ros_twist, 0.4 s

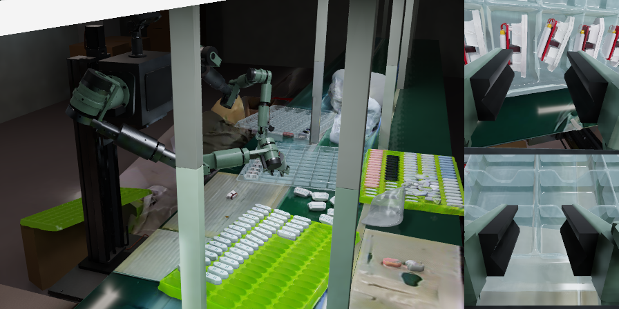R 438 246 42, -7 76 -64, 100 9 0, 31. L 305 447 66, 3 -34 -94, 10 -94 34, 39. Camera 938 -1677 846, -32 88 -34, 94 34 0

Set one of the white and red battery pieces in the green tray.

right_twist: {linear: {x: -0.007, y: 0.006, z: -0.023}, angular: {x: 0.03, y: 0.00, z: 0.00}}
right_gripper: {position: 0.022}
left_twist: {linear: {x: 0.000, y: 0.000, z: 0.000}, angular: {x: 0.00, y: 0.00, z: 0.00}}
left_gripper: {position: 0.041}
